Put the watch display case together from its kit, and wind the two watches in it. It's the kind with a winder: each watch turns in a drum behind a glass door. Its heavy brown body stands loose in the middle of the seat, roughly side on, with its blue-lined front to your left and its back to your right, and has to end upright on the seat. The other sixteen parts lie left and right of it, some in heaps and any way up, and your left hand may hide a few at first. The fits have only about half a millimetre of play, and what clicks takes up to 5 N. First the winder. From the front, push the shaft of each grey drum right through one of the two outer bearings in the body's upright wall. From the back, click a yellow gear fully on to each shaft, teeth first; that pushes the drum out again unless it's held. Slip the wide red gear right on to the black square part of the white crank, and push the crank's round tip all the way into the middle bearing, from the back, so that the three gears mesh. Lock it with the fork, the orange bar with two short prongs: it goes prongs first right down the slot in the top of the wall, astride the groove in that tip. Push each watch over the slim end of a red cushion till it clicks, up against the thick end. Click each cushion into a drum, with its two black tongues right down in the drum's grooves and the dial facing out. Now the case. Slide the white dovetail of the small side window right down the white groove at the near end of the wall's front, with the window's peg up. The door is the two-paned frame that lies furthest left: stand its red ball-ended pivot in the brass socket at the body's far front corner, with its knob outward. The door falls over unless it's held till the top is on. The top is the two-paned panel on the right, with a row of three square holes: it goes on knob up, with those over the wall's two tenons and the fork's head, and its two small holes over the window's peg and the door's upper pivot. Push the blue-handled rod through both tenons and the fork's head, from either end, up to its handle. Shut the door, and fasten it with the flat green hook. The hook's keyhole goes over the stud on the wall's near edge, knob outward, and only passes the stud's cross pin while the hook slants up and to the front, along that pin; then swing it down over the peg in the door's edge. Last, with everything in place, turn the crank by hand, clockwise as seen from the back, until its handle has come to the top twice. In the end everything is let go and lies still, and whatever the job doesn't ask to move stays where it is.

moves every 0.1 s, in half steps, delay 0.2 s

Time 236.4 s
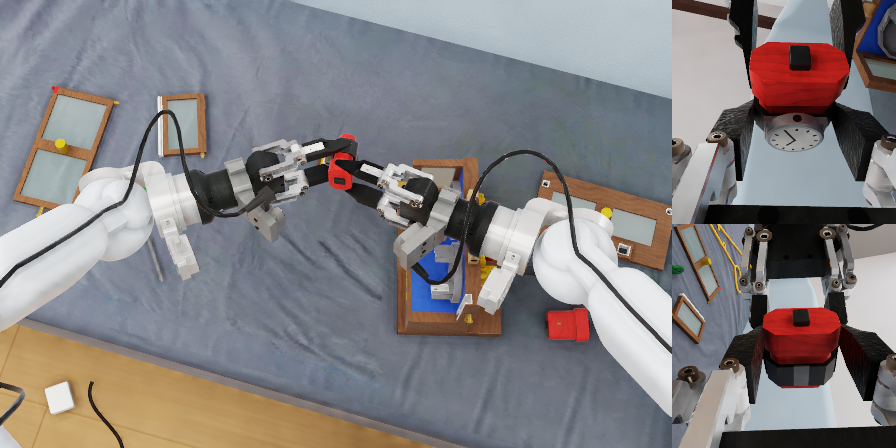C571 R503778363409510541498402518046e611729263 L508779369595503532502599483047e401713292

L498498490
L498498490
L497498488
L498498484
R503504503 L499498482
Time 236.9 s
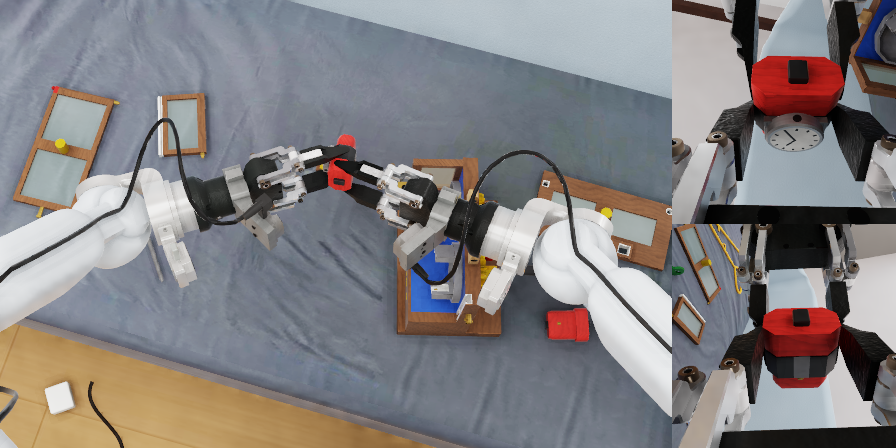C571 R503778362409510541498402518046e611729263 L507778368595504532502599484047e400711292

R505504505 L502500485
R508504506 L505500486e501494506
R510506506 L507500488
R510504506 L507500488
R510504508 L505500488
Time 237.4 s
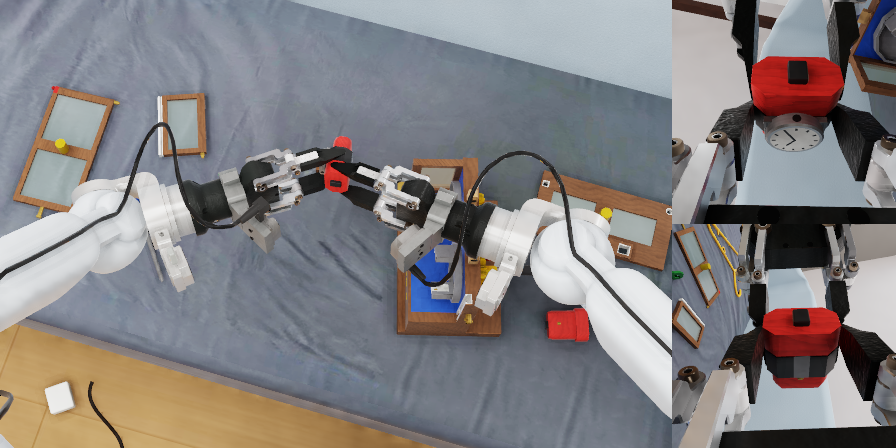C571 R502778362409509540498402518046e611729263 L506778367594504533502599484047e399710292

R508504508 L505500488
R508504508 L505500488
R508504508 L505500488
R508504508 L505500488
R508504508 L505500488
R508504508 L506500490
R508504508 L506500490
R508504508 L505500488
R505502503 L505500488
R500502498500500500490 L506500490
R500502498500498500514 L508500490
R500502500500500500510 L506500490
R500500502500500500509 L506498492
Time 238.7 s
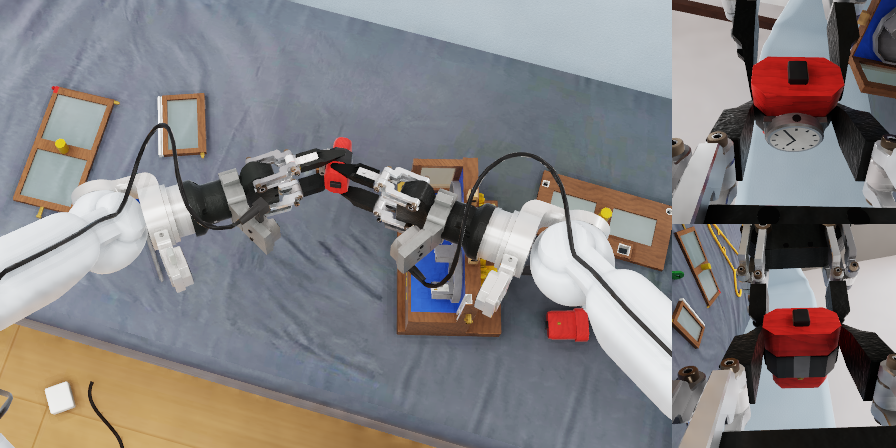C571 R502778361409509540498402518046e611729263 L507778366594504533502599484047e399710292

R499496502e501492506 L503500495
R499496502 L503500497
R499496504
R499494504
R499494504
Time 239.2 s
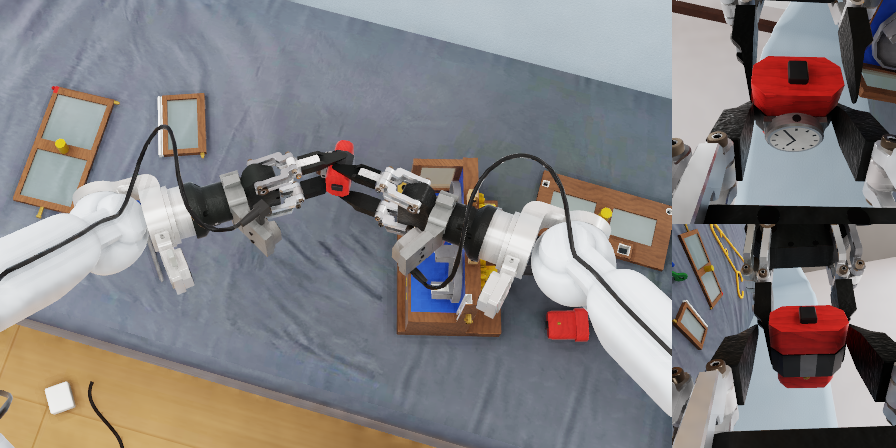C571 R502779361409510540498402518055e611728264 L507778366595504532502599483047e399710292

R499494504
R510494499
R523492494
R521492495
R517492494 L497500505
R512492489e517480502 L494500508
R515494488e519476503 L494500508
